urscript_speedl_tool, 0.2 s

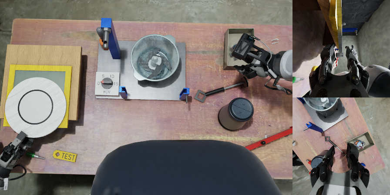R 301 859 265, -49 82 29, 52 0 86, 37. L -413 943 35, 52 0 86, 1 -100 -1, 30. Camera 1067, 0 98 17, 100 0 0

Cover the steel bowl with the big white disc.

speedl(in_tool([0.000, 0.000, 0.000, 0.00, 0.00, 0.00]), a=5) # right
rq_move(175) # right
speedl(in_tool([0.003, -0.003, 0.021, 0.00, 0.00, 0.00]), a=5) # left
rq_move(201) # left
